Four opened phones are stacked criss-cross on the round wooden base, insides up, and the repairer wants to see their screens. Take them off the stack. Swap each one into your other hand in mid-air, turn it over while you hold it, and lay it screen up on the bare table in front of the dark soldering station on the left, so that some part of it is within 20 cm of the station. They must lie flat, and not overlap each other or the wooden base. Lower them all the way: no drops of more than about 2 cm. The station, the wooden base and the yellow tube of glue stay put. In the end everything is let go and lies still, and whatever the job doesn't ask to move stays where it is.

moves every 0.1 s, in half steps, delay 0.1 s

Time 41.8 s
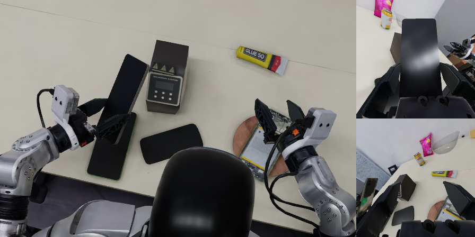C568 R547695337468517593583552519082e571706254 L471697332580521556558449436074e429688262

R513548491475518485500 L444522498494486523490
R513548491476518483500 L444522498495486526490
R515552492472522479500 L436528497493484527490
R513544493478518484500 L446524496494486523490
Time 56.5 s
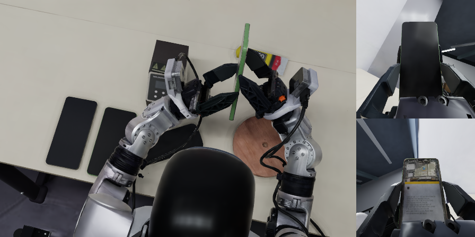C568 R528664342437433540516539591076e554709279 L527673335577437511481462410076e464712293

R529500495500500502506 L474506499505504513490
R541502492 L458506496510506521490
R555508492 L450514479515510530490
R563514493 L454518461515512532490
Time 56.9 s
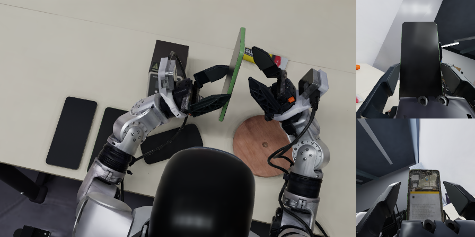C568 R535663340438432538516537592082e557709278 L522678335585448507485462409076e457710293

R567518493 L463528452517512534490
R567518493 L471530447519514534490
R553514493 L481534448520512536490
R541510496 L485540450522512539490
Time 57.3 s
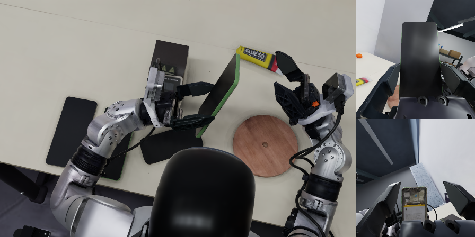C568 R545665339438432538516537592082e562707277 L516686327595470497486466407076e447706290

R522508498 L489542451520512538490
R512510499 L491546451520510538490
R506508501 L493550453520510540490
R504508500 L495550455520512540490
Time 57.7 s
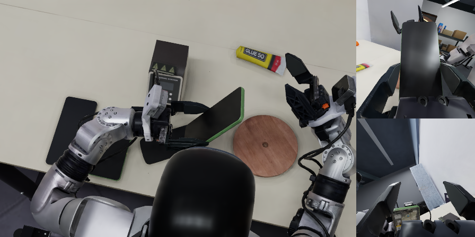C568 R547665338438431538515537592082e564706277 L514696318599495488487473405076e440701288

R504508502 L496554459520512540490
R504508502 L498556460520510540490
R504506502 L498560464520510540490
R502504500 L498562466520510540490
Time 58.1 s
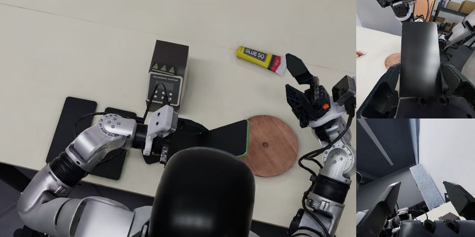C568 R548666338438432539515538591082e564706276 L513706311596521481485480403076e437698287

L497566472518508542490
L499566474518508542490
L498568480518510542490
L498568484518510540490
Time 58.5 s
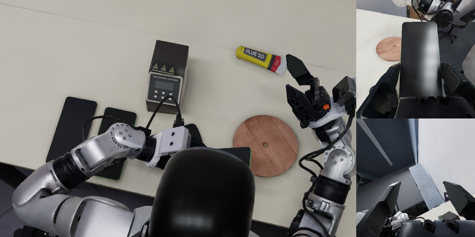C568 R548666339438432540515539591082e564707276 L513717305586545478483486403076e436695290

L497550492513506528490
L495542493511504525490
L496536498512504523490
L498536500512504523490
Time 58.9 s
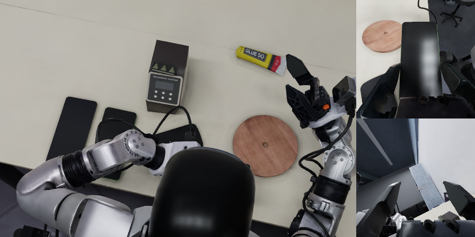C568 R548666338438432540516539591082e564707276 L512725304576561478480490403076e438695293

L498528500508502517490
L498522502508502519490
L498518504510504519490
L498516504510504521490
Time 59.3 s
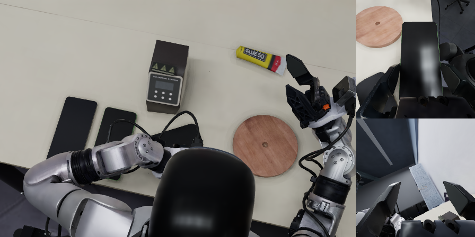C568 R548666338438432540516539591082e564707276 L512730303568571479478492403076e441695297

L496518504507500513490
L497516506503498506490
L499516508
L501510510
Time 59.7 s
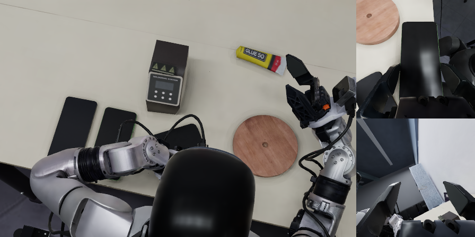C568 R548666338438432540516539591082e564707276 L511733303562575479477492403076e443696299

L503502508
L501498508
L501496508
L501496508
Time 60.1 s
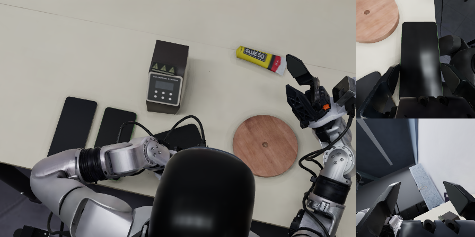C568 R548666338438432539516539591082e564707276 L511734303562575479477492403076e443696299

L501496508
L501496508
L501498506
hold
hold
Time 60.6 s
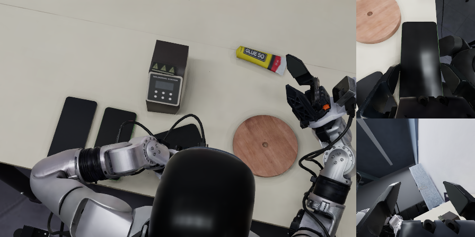C568 R548666338438432540516539591082e564707276 L511734304563575480478493403076e443696299

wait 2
L500506500
L500512500
L500516498
L500518498
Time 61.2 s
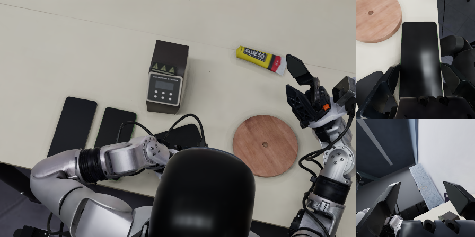C568 R548666338438432540516539591082e564707276 L511735304563575481479493403076e442696299

L500518498
L500514496
L502508496
L500506496
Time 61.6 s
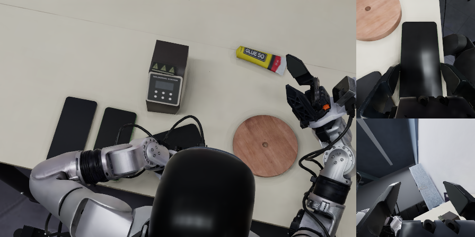C568 R548666338438432540516539591082e564707276 L512737304564575482478494403076e442697298

L499506494498500502514
L497506494498500504507
L497506494498500504506
L496504496
